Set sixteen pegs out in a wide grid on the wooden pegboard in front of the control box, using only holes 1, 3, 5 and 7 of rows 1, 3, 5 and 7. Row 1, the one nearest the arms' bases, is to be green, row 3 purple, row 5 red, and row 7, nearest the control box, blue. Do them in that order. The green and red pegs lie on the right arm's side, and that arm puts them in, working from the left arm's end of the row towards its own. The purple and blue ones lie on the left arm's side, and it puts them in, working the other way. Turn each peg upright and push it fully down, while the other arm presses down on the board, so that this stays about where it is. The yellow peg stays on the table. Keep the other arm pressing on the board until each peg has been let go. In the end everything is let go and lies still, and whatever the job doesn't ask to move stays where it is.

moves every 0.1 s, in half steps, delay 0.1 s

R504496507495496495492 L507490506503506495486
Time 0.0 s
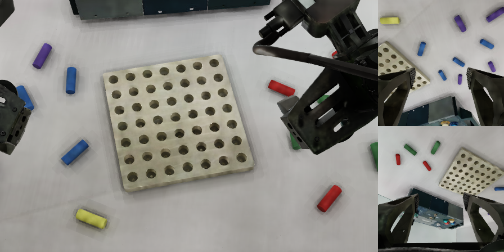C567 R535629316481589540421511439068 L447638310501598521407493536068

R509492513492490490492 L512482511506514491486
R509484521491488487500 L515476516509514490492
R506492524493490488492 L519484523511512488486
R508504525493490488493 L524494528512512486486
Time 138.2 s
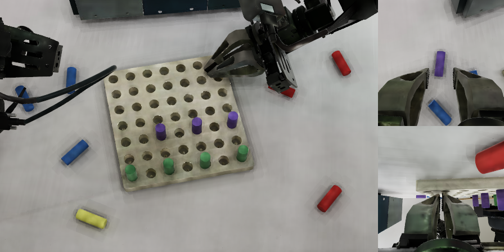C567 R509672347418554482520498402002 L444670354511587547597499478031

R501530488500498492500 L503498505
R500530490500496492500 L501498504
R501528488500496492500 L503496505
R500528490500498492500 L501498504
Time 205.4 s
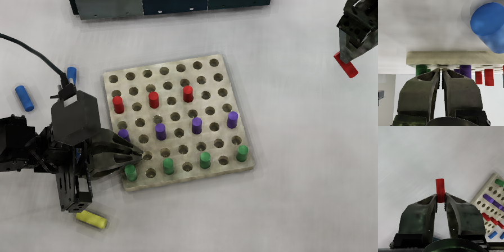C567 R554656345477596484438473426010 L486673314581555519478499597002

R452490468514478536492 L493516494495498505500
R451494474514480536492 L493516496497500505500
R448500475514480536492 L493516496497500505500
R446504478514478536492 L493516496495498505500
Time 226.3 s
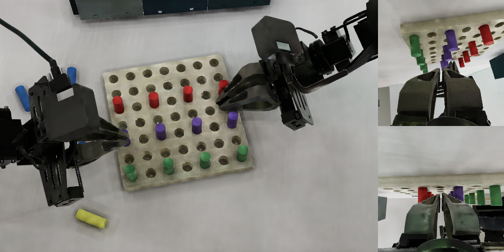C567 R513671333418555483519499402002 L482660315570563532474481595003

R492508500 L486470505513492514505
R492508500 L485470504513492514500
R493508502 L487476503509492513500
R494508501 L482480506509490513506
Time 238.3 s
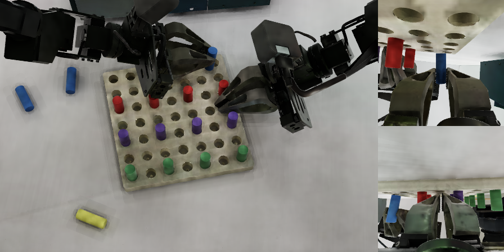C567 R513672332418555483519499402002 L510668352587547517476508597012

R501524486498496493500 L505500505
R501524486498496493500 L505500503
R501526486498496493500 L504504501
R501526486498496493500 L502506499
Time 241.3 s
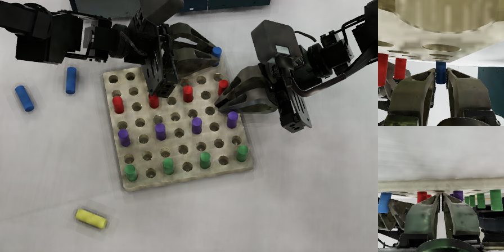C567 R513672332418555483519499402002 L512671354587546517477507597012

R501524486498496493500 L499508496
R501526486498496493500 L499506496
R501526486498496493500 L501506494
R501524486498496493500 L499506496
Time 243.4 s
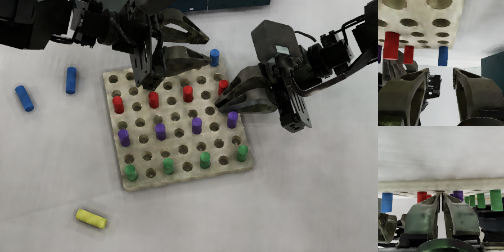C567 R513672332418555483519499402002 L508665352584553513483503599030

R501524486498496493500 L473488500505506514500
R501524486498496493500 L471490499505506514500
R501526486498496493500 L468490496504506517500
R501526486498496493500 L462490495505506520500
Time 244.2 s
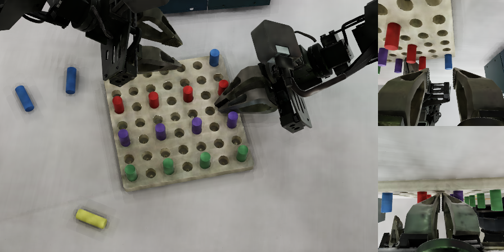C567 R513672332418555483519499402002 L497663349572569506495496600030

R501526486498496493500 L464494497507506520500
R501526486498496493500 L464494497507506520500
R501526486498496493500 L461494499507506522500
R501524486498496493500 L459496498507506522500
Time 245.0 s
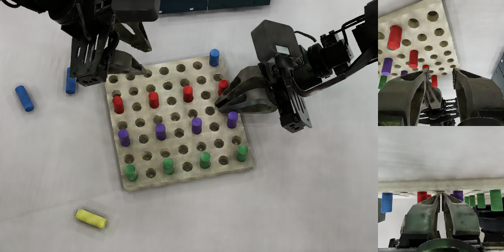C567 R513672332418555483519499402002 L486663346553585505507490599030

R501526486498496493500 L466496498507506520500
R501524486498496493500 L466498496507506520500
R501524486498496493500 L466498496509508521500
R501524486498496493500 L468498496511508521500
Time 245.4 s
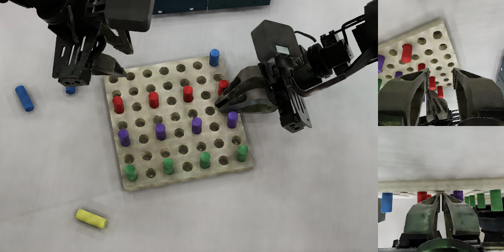C567 R513672332418555483519499402002 L479663344542591506513487598030

R501526486498496493500 L472498495509508521500
R501526486498496493500 L474498496509508521500
R501524486498496493500 L473498493509508521500
R501524486498496493500 L470498495509510521500
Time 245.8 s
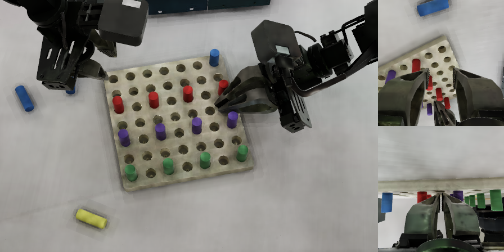C567 R513672332418555483519499402002 L473663343531595508520485597030

R501524486498496493500 L472500495508510518500
R501526486498496493500 L471500493508510518500
R501526486498496493500 L471500493510508519500
R501526486498496493500 L470500495509510521500
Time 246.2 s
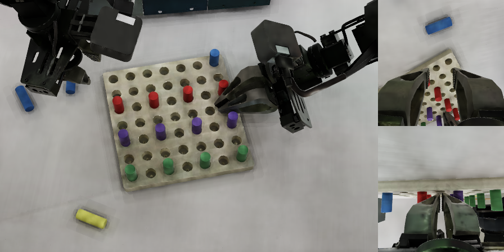C567 R513672332418555483519499402002 L467663341520597511527484595030

R501524486498496493500 L472500495510510519500
R501524486498496493500 L472500495510512519500
R501524486498496493500 L472500495510512519500
R501526486498496493500 L472502495510510519500
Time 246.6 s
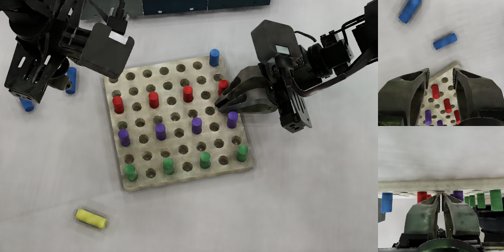C567 R513672332418555483519499402002 L461663340509599514535483592030

R501526486498496493500 L470502495510510519500
R501526486498496493500 L482502498507508512500
R501524486498496493500 L482500498507510512500
R501524486498496493500 L476502496507510514500
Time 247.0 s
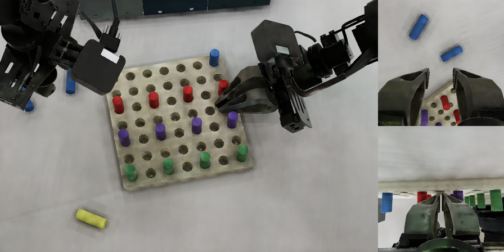C567 R513672332418555483519499402002 L455663338500598518541484590030

R501524486498496493500 L472504495507512514500
R501526486498496493500 L472504495509512515500
R501526486498496493500 L476504496507510512500
R501524486498496493500 L476504496507510512500
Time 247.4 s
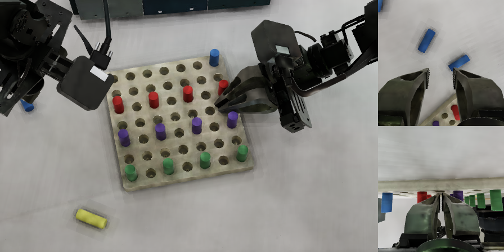C567 R513672332418555483519499402002 L450663337493597521548485586030

R501524486498496493500 L474504498505510512500
R501524486498496493500 L470504497505510514500
R501526486498496493500 L466504494505510514500
R501526486498496493500 L466504494507510512500
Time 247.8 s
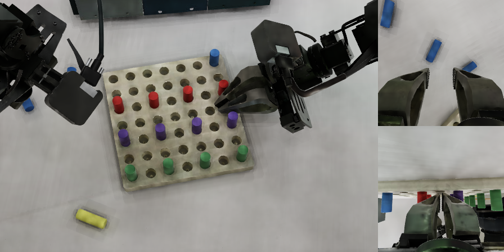C567 R513672332418555483519499402002 L446664336487596524555487582030

R501526486498496493500 L474504498506508510500
R501524486498496493500 L474506498504506507500
R501524486498496493500 L472506497504508507500
R501524486498496493500 L466508494504508509500
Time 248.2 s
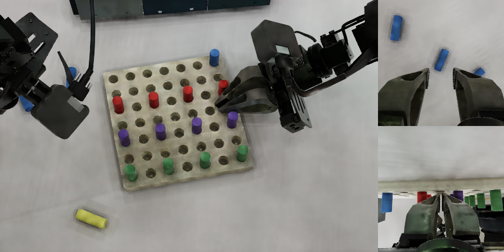C567 R513672332418555483519499402002 L441664335482594528560488579030

R501526486498496493500 L465508493504508509500
R501526486498496493500 L465510493502508509500
R501524486498496493500 L465508493502510509500
R501524486498496493500 L475508494502508507500
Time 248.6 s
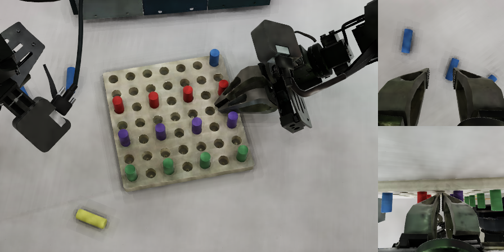C567 R513672332418555483519499402002 L435665334478593531565490575030

R501524486498496493500 L479510495501506504500
R501526486498496493500 L479510495501506504500
R501526486498496493500 L475512494501504504500
R501524486498496493500 L475512492499504504500
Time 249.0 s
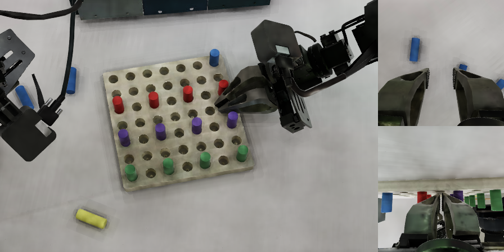C567 R513672332418555483519499402002 L431665333476591533569492572030

R501524486498496493500 L479512493499504504500
R501524486498496493500 L482512491499504504500
R501526486498496493500 L483514492
R501526486498496493500 L487512493498504501500
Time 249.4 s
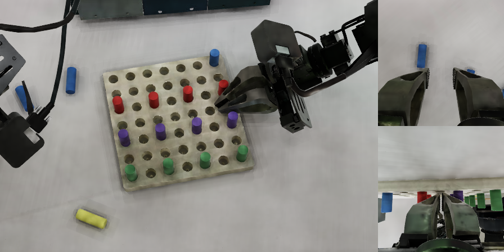C567 R513672332418555483519499402002 L427666332474590534571493571030

R501524486498496493500 L487514493
R501524486498496493500 L489514493
R501524486498496493500 L489516493498502500500
R501526486498496493500 L488516491
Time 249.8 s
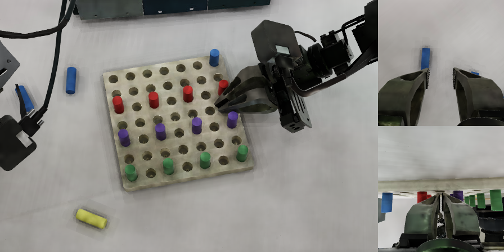C567 R513672332418555483519499402002 L425666332474590535572494569030

R501526486498496493500 L488516491496502501500
R501526486498496493500 L490516491
R501524486498496493500 L490516491496502501500
R501524486498496493500 L490516491
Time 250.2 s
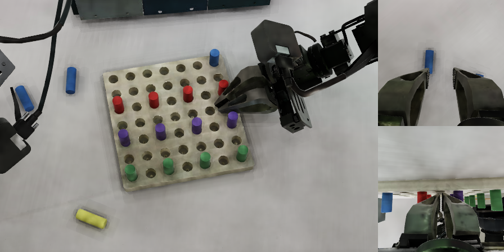C567 R513672332418555483519499402002 L424667331474590535573495569030

R501524486498496493500 L490516489
R501526486498496493500 L490518489496502501500
R501526486498496493500 L490520489
R501526486498496493500 L490520489
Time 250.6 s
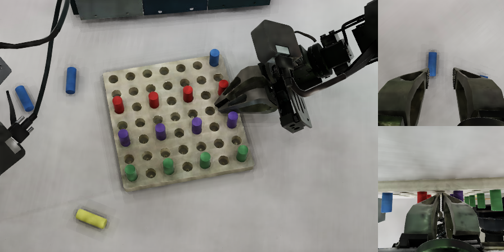C567 R513672332418555483519499402002 L422667331473590535574496567030

R501524486498496493500 L492518490496502499500
R501524486498496493500 L496514493
R501524486498496493500 L498512493
R501526486498496493500 L499512494
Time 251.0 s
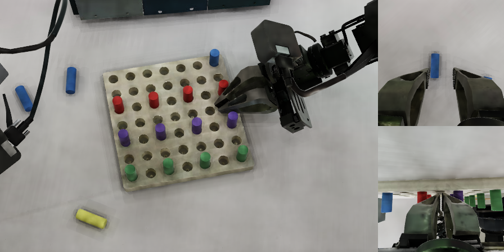C567 R513672332418555483519499402002 L421668331473590535574496567030

R501526486498496493500 L499512494
R501526486498496493500 L499512494
R501524486498496493500 L499510494
R501524486498496493500 L499506496
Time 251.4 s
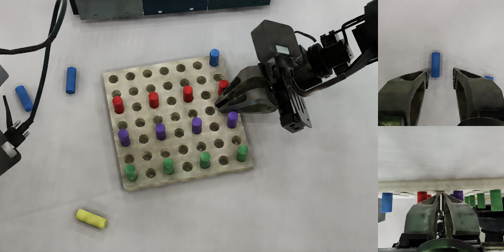C567 R513672332418555483519499402002 L421669330474590534574497567030

R501524486498496493500
R501526486498496493500
R501526486498496493500
R501524486498496493500
R501524486498496493500
R501524486498496493500
R501526486498496493500 L494510499498504500500
R501526486498496493500 L489522495496506501500
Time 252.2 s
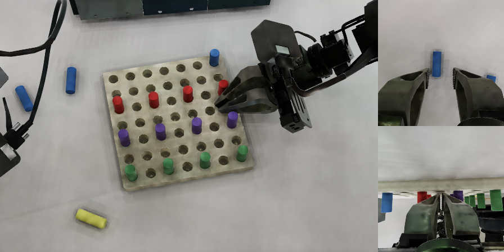C567 R513672332418555483519499402002 L421670330474590534575497566030

R501526486498496493500 L489524495495508503500
R501524486498496493500 L495524497498506501500
R501524486498496493500 L498522500
R501524486498496493500 L500520500
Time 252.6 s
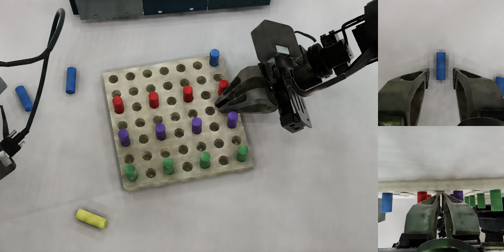C567 R513672332418555483519499402002 L419674329474591533576498565030

R501526486498496493500 L500516500
R501526486498496493500 L500514498
R501524486498496493500 L501512496
R501524486498496493500 L501508496498502501470
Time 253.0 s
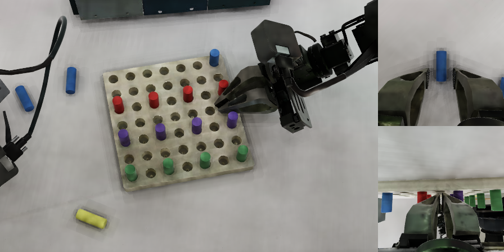C567 R513672332418555483519499402002 L419677329475591533576498564030

R501524486498496493500 L500504498498502501470
R501526486498496493500 L501504496498502501483
R503526486498496493500 L501506496498500500489
R501526486498496493500 L501506496498500500489
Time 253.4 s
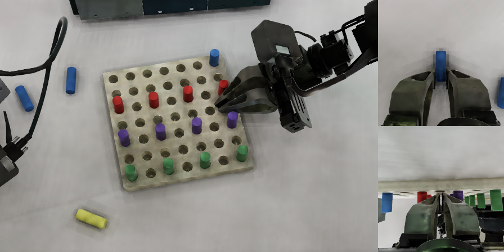C567 R513672332418555483519499402002 L419677329475591533577498564012

R501524486498496493500 L501506496498502501489
R501524486498496493500 L502484499500496500490
R501524486498496493500 L504462501502492500490
R501526486498496493500 L536440511507482496490
R501526486498496493500 L567428521513474491490
R501526486498496493500 L573446522509478488490
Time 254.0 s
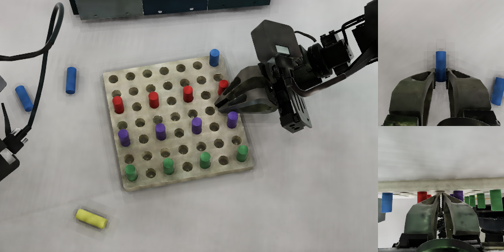C567 R513672332418555483519499402002 L421671329473591532572497570012

R501524486498496493500 L557464520505484489490
R501524486498496493500 L541478516503488488490
R503526486498496493500 L539478518502490490490
R501526486498496493500 L544478521502492490490
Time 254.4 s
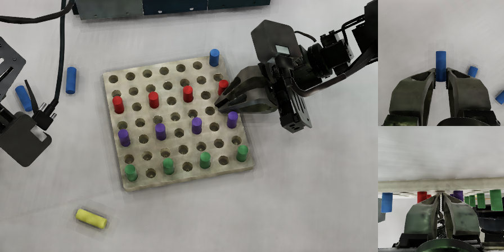C567 R513672332418555483519499402002 L429667330475592530563492577012

R501524486498496493500 L544478521502492490490
R501524486498496493500 L536480519504494493490
R501524486498496493500 L537482517502494490490
R501526486498496493500 L541482518501494488490
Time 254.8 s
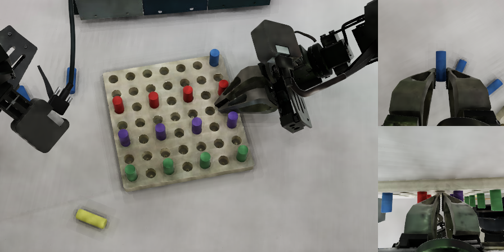C567 R513672332418555483519499402002 L434665331477593528558490581012

R501526486498496493500 L544482521499492485490
R501524486498496493500 L546480522499492485490
R501524486498496493500 L545480519499490485490
R501524486498496493500 L535484517502496490490
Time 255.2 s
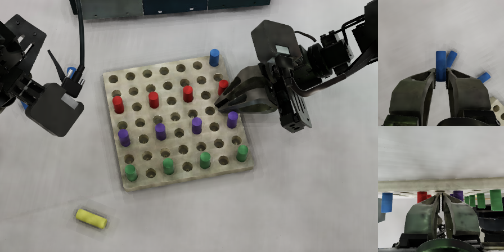C567 R513672332418555483519499402002 L440664333483596524552488585012

R501526486498496493500 L535486517501496488490
R501526486498496493500 L539486516499494485490
R501524486498496493500 L545486517498492483490
R501524486498496493500 L545488517496490483490
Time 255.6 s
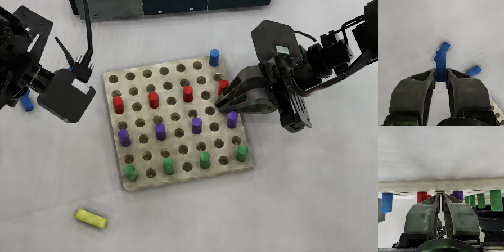C567 R513672332418555483519499402002 L444662334489597522546486588012

R501524486498496493500 L537490515497494487490
R501526486498496493500 L539488516497494485490
R501526486498496493500 L543488517498494483490
R501526486498496493500 L545488517497492481490
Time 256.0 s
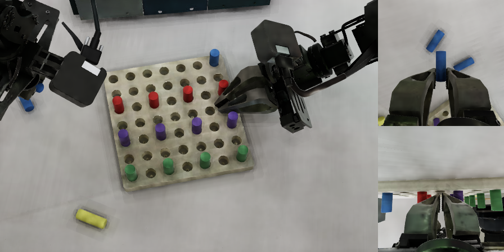C567 R513672332418555483519499402002 L449662335496598518540485591012

R501524486498496493500 L545488517497492479490
R501524486498496493500 L545488517497492479490
R501524486498496493500 L543488517495490478490
R501526486498496493500 L542488521495490478490
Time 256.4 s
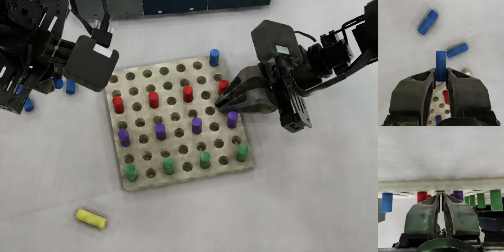C567 R513672332418555483519499402002 L456661336506599514533485593012

R501526486498496493500 L536488519497490481490
R501524486498496493500 L536488521497490479490
R501524486498496493500 L536488519496490476490
R501524486498496493500 L538488520496490474490
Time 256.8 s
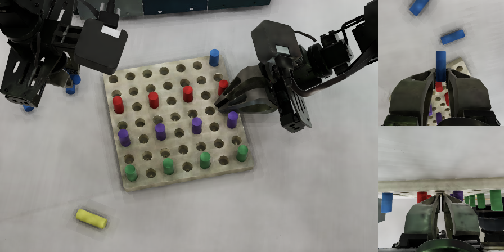C567 R513672332418555483519499402002 L462661337517598510525485596012

R501526486498496493500 L535488519497492479490
R501526486498496493500 L535488519497492479490
R501526486498496493500 L538488520495492478490
R503526486498496493500 L540488520496490474490
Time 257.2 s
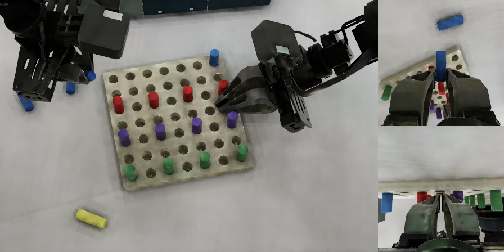C567 R513672332418555483519499402002 L467661338529596507518487597012

R501524486498496493500 L533486518499492479490
R503526486498496493500 L533486518499492479490
R501524486498496493500 L536486519497492477490
R503526486498496493500 L540488520496490474490
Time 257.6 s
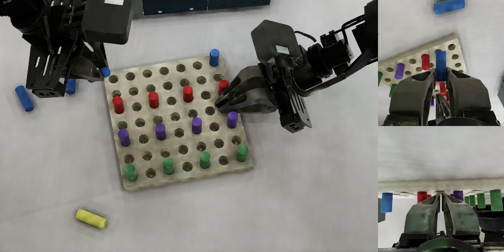C567 R513672332418555483519499402002 L473661339540592506511489599012

R503526486498496493500 L532488520497492479490
R503526486498496493500 L532488520499492479490
R501524486498496493500 L536486519497492477490
R501524486498496493500 L540488520498492475490
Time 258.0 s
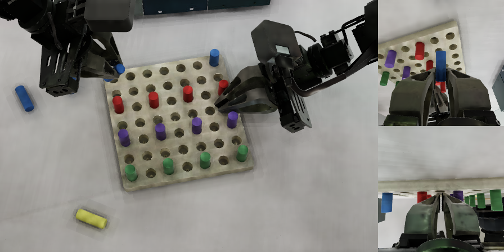C567 R513672332418555483519499402002 L478661341550586505505492600012

R501524486498496493500 L532486520499494479490
R501526486498496493500 L532486520499492479490
R501526486498496493500 L536486521500492475490
R501524486498496493500 L538490522498490473490
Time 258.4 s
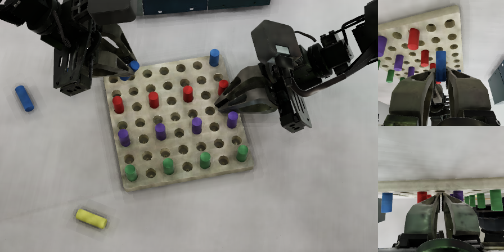C567 R513672332418555483519499402002 L483661342560580505499495600012

R501524486498496493500 L533488518499492477490
R501524486498496493500 L532488520501492480490
R501526486498496493500 L534488521501490478490
R501526486498496493500 L538488522500490475490
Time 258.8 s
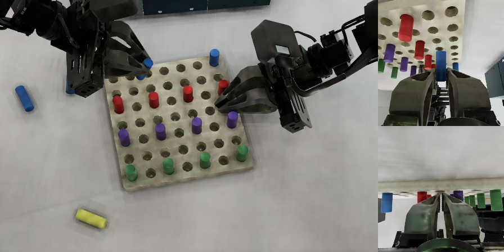C567 R513672332418555483519499402002 L488662343569572506492499600012

R501524486498496493500 L535488519499492477490
R501524486498496493500 L533490518501492480490
R501524486498496493500 L531492518502492482490
R501526486498496493500 L531494518502494482490
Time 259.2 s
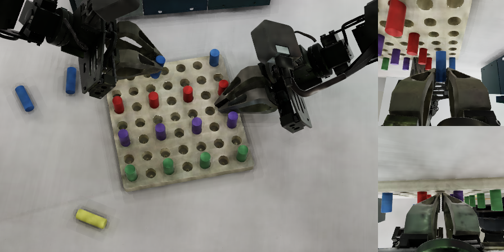C567 R513672332418555483519499402002 L492663345576564509486502599012

R501526486498496493500 L529494517502494482490
R501526486498496493500 L525490514503496486490
R501524486498496493500 L523490514503496488490
R501524486498496493500 L524492512503496488490
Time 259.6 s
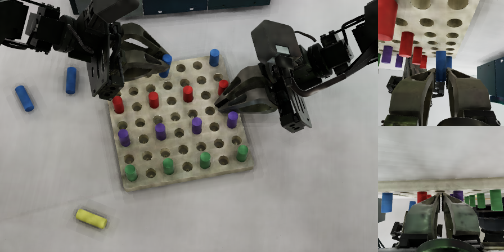C567 R513672332418555483519499402002 L494665347580558513481506598012

R501524486498496493500 L524494512503496488490
R501526486498496493500 L522492510503498488490
R501526486498496493500 L520492509504500491490
R501524486498496493500 L520492509506500493490
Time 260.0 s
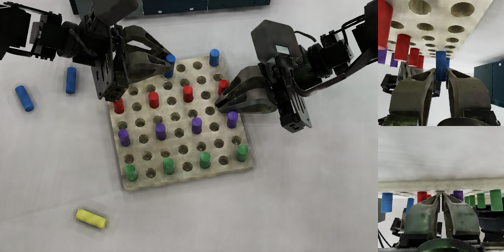C567 R513672332418555483519499402002 L496666348582555515477508597012

R501524486498496493500 L518492511505500495490
R501524486498496493500 L518494511505502495490
R501526486498496493500 L517492508505502495490
R501526486498496493500 L517494508505502495490
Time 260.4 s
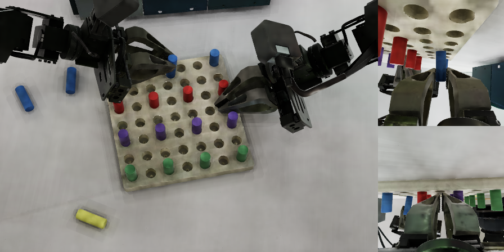C567 R513672332418555483519499402002 L496667348583553516476509597012

R501524486498496493500 L515496508505502497490
R501524486498496493500 L515502506504504499490
R501524486498496493500 L513502505504504499490
R501526486498496493500 L513504505504504499490
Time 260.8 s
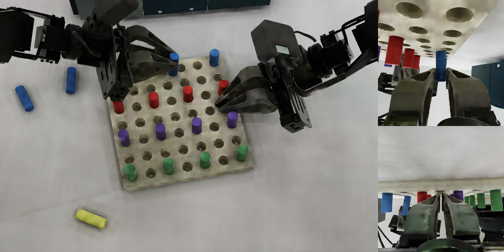C567 R513672332418555483519499402002 L497667349584551517475509597012

R501526486498496493500 L512510501
R501524486498496493500 L510510500504504501490
R501524486498496493500 L510510500
R501524486498496493500 L510508500
